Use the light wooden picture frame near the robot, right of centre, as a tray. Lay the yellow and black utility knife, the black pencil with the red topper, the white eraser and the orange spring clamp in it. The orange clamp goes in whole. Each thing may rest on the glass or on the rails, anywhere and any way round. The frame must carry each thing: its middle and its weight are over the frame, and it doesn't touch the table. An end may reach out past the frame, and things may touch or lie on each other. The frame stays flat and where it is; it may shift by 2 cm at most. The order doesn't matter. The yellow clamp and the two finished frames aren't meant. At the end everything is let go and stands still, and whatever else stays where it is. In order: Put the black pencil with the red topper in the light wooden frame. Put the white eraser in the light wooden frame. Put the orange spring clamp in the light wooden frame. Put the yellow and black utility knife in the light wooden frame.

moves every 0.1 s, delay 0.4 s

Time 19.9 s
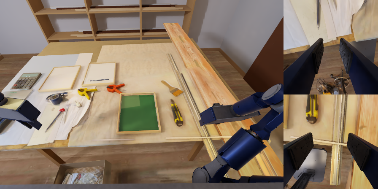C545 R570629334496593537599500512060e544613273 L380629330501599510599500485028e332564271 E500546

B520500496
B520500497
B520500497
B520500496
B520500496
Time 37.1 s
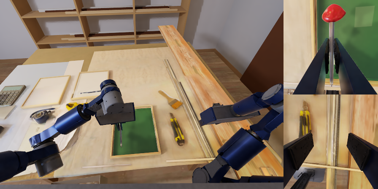C545 R572630333496593537599500513060e547614272 L472650339498599513599500515007e419608297 E500546

L501518500
L501517500
L500513500e507512488
L500509500e509512488
L501507498
L500503499500500500514
L500501500500500500514
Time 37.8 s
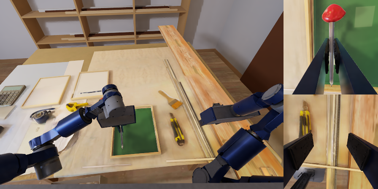C545 R572630333496593537599500513060e547614272 L472656339498599513599499516007e419610295 E500546

L500500500500500500507
hold
hold
hold
L500496500
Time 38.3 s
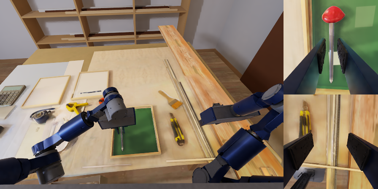C545 R572630333496593537599500513060e547614272 L472658339498599513599500516020e421612292 E500546

L500492500
L500482500e511498499
L501474500e514495501
L487473502501495500523
L470475506501490500523
L463477507500488500507
L464476507500488500500
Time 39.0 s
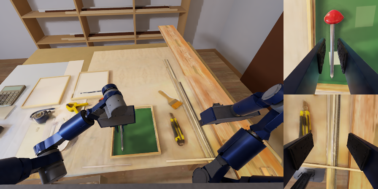C545 R572630333496593537599500513060e547614272 L472654338498599513599500516020e423612293 E500546

L465476507500488500500
L464476507500488500500
L464476507500488500500
L464475507500488500500
L480485505500493500500
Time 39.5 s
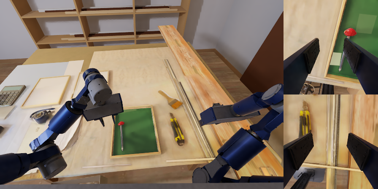C545 R572630333496593537599500513060e547614272 L457641341496599513594500533043e420609295 E500546

L495496502
hold
hold
hold
L489508503499498500500e491504498
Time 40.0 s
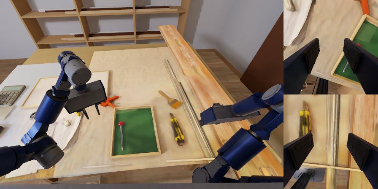C545 R572630333496593537599500513060e547614272 L442630344493599512587500549043e414606298 E500546

L460528512498493499500e470513491
L425546520498488498500e448521482
L400552519500485500500e437522475
L398543513501486502500e441516473
L427526506501490503500e461508481
L470509502501496502500e484503492
L495502500
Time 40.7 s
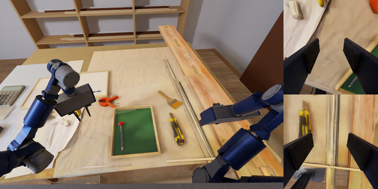C545 R572630333496593537599500513060e547614272 L415646351494599510579499561043e401611293 E500546

hold
hold
hold
hold
L499502500
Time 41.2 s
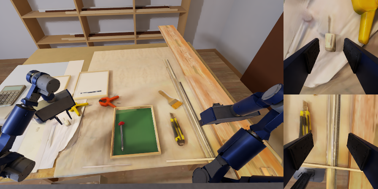C545 R572630333496593537599500513060e547614272 L397653352490599510573500568043e387614287 E500546

L499504500500501500500
L499505500
L500505500500502500500
L500505499
L499506499500502500500
L499506500
L499505500500501500500
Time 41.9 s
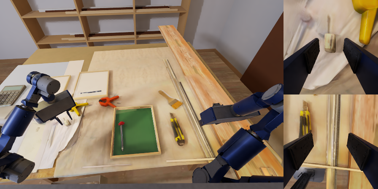C545 R572630333496593537599500513060e547614272 L397654352491599511575500567043e387615286 E500546

L499505499500502500500
L500505499
L500504500
L500504500
L500504500
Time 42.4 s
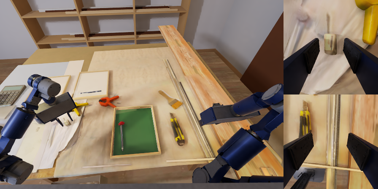C545 R572630333496593537599500513060e547614272 L396657352491599511576500565043e386616285 E500546

L500504500
L500504500
L500505500
L500500500
L500500500
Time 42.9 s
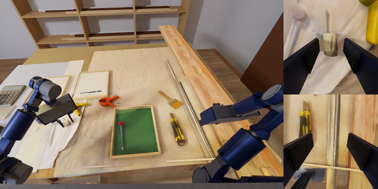C545 R572630333496593537599500513060e547614272 L397659352491599511577500564043e386616284 E500546

L500501499
L500499499
L500498499
hold
hold
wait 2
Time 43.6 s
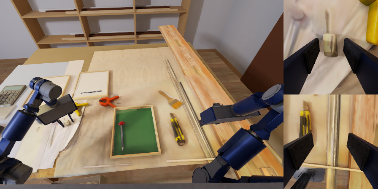C545 R572630333496593537599500513060e547614272 L397660352491599511577499563043e386617284 E500546

L500499500500500500475
L500499500500500500475
L500500500500500500490
L500500500500500500494
L500500500500500500494
L500499500500500500494
L500496500500500500504
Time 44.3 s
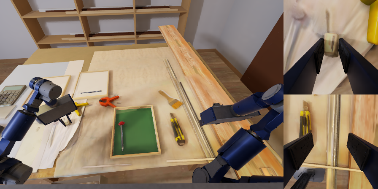C545 R572630333496593537599500513060e547614272 L397660352491599511577500564025e386617284 E500546

L500492500
L500482500
L500474500
L518471497500502500500
L536471492500503500500
L544471491500504500500
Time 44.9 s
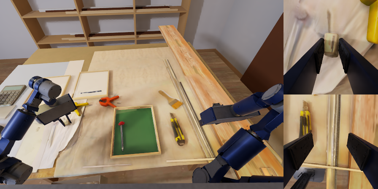C545 R572630333496593537599500513060e547614272 L396656351491599510577501563025e387616285 E500546

L543471491500504500500
L543470491500504499500
L543470490500503499500
L543470490501503500500
L543471490501504500500
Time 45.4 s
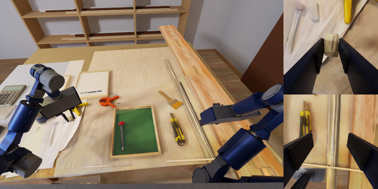C545 R572630333496593537599500513060e547614272 L410643348491599510580501560025e395612292 E500546

L525483495
L507494499
hold
hold
hold
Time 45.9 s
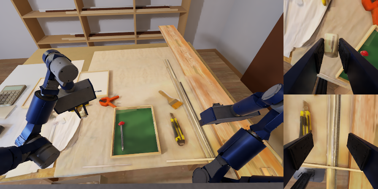C545 R572630333496593537599500513060e547614272 L433627344493599512584499555025e411606298 E500546

L508504500e503500500
L529512499499501500500e511501499
L554522496498503500500e522501498
L573531491499504500500e529501496
L583535483500504500500e533501493
L583535476500504500500e535500492
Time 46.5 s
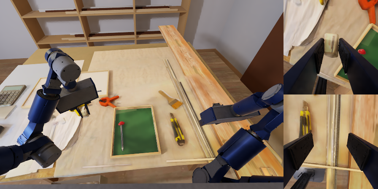C545 R572630333496593537599500513060e547614272 L437629343492599511583500555025e415605298 E500546

L574531474501503500500e532498492
L556524476e525498493
L534515484e515499495
L513506494e505500498
L503501499
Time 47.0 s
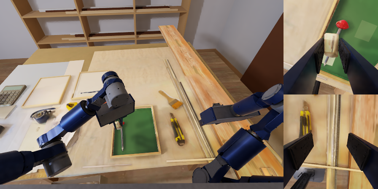C545 R572630333496593537599500513060e547614272 L477647335492599512586501551025e428606296 E500546

hold
hold
hold
L501509500
L503517500
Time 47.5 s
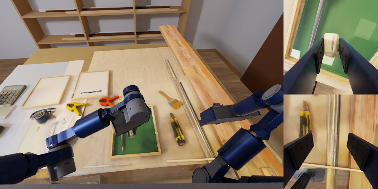C545 R572630333496593537599500513060e547614272 L486651331492599512587501550025e434606294 E500546

L502517499
L500514500e506514485
L500509500e509514483
L501506498
L500503499500501499514
L500501500500501499514
L500500500500500500507
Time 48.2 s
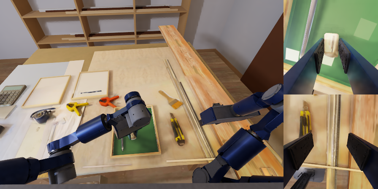C545 R572630333496593537599500513060e547614272 L487658331493599512586500550024e435609291 E500546

hold
hold
hold
L499496500
L499492500
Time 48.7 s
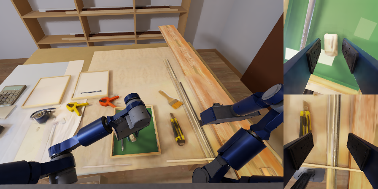C545 R572630333496593537599500513060e547614272 L487658331493599512587500550038e437610289 E500546

L500483500e513498495
L501475500e517495495
L492472514503495502500
L482474527505491504500
L479473533506490505500
L479473534506490505500
L479473534506490505500
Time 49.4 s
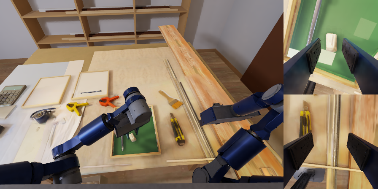C545 R572630333496593537599500513060e547614272 L486651332493599512586500551038e440608289 E500546

L478473533506490505500
L488484519504494503500
L497495506
hold
hold
